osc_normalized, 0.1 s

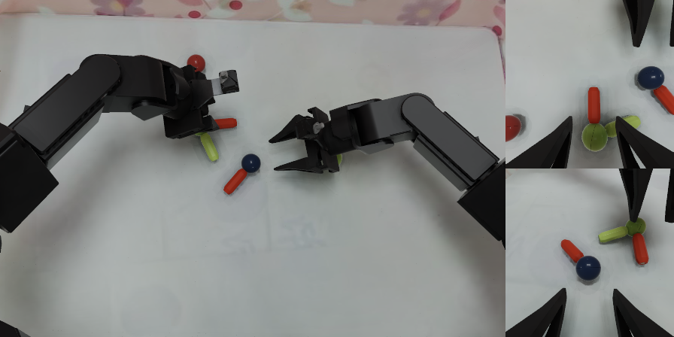R 401 -16 47, -7 84 -54, 100 9 0, 47. L 472 97 64, 4 -53 -85, -100 -8 0, 45. Camera 201 100 790, 23 -9 -97, -8 -99 7

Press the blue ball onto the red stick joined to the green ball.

[-0.009, 0.039, -0.036, -0.004, -0.004, -0.006, 0.05, 0.000, -0.024, -0.030, -0.007, -0.001, 0.001, 0.24]
